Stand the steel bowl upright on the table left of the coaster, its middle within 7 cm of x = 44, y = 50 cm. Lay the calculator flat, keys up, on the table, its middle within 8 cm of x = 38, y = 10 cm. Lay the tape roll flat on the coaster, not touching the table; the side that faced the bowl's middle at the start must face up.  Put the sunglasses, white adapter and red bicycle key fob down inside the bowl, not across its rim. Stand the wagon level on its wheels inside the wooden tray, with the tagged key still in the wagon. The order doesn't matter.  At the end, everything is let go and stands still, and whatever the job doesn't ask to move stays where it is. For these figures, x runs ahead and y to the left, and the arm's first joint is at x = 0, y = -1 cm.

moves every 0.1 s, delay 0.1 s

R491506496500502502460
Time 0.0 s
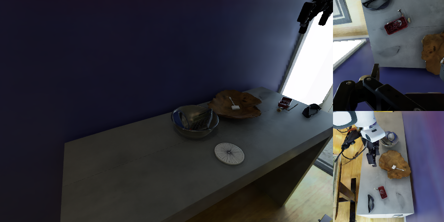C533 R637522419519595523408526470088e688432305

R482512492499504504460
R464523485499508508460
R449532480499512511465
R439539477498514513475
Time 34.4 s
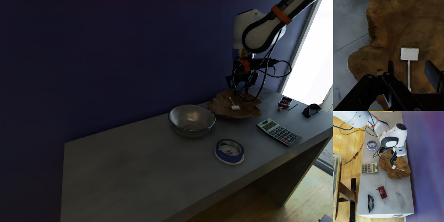C533 R590592428517598498402517504051e640457355

R491507506501502502500
R492507505501502502500
R494508504
R496507503
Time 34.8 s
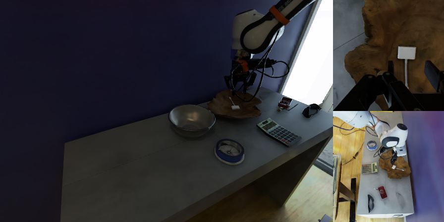C533 R588593429516599498401516505051e639458355

R498505502
R499502502
hold
hold
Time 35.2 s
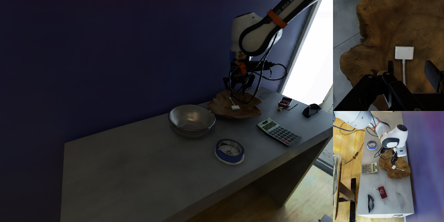C533 R587595430515599499401516506051e638459356

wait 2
R501499498
R501499498
R501499499
R501499499
R501499499
R501499499
R502499499
R501499499
R501499499
R501499499
R501499499
R502509499
R503518499500500501500
R504528500500500502500
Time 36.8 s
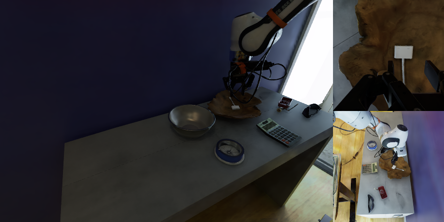C533 R587595430515599499401515506051e638460357

R504537501
R504537502500500503500
R503534502
R501528502
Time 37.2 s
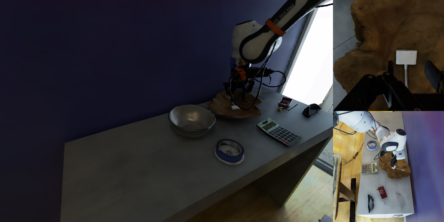C533 R589603429514599499401514507051e637462359

R500524501
R500521501
R500521502
R500518502
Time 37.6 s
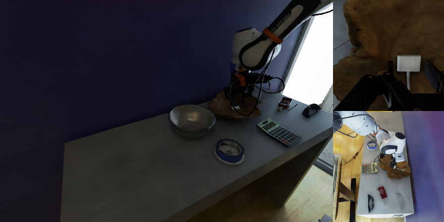C533 R589608429513599499401513508051e636465361

R499516503
R498512503
R498508503
R497506503
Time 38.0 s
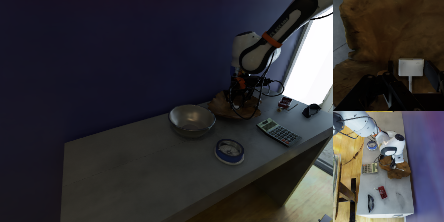C533 R590611429513599499401513508051e635467362

R497506504
R498506503
R498505503
R498503503
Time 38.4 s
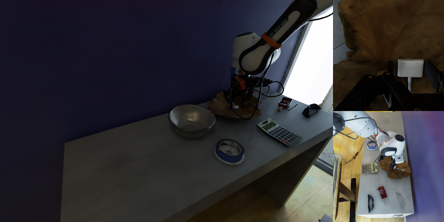C533 R590612429512599499401512507051e635467362

R498501502
hold
hold
hold
